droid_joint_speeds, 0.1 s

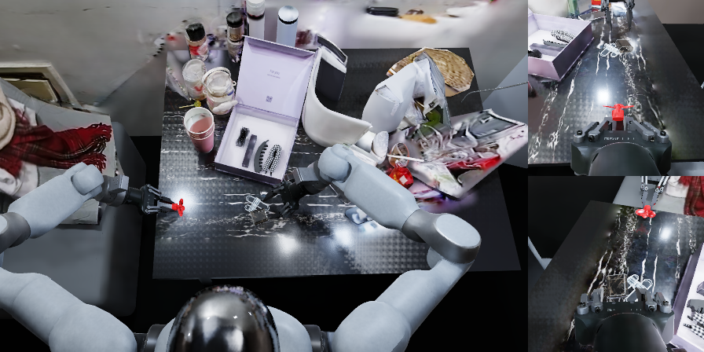R joints -6 46 -57 83 25 -4 -61, 413 -69 58, -18 62 -77, 96 29 0, 56. L joints -13 -29 96 -78 -50 -18 47, 427 222 33, 0 -71 -70, -100 0 0, 19. Camera 3 -36 1371, 37 -2 -93, 0 -100 2

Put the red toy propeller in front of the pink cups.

[-0.01, -0.02, -0.01, 0.00, 0.00, 0.03, 0.00, 0.45, 0.07, -0.05, 0.00, 0.08, -0.01, -0.07, -0.02, 1.00]
